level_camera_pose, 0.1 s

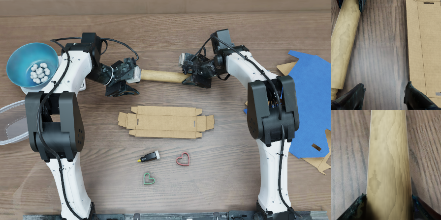R 61 878 454, -69 72 6, 9 0 100, 36. L -106 817 391, 71 70 -1, 0 -2 -100, 36. Camera 900, -1 93 36, 100 1 0
R515720364431572506509500600036 L473704348571570499500498400036

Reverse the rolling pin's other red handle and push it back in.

R519719371428568515523502597026 L470704343561579504516493402048
